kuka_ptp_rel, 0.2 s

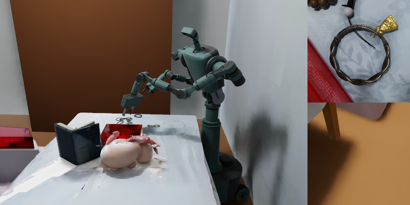R joints 93 -83 69 133 -20 -65 -159, 321 -416 86, 78 0 -63, 1 -100 2, 86. L joints -163 -116 130 -53 -12 85 12, 593 41 121, 28 -21 -94, -85 -51 -14, 57. Camera 1020 1740 837, -32 -88 -34, -94 34 0

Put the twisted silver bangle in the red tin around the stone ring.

L: PTP_REL {A1 0.73, A2 -1.07, A3 0.68, A4 2.57, A5 1.31, A6 -1.31, A7 -0.32}
L: GRIP(57.8)
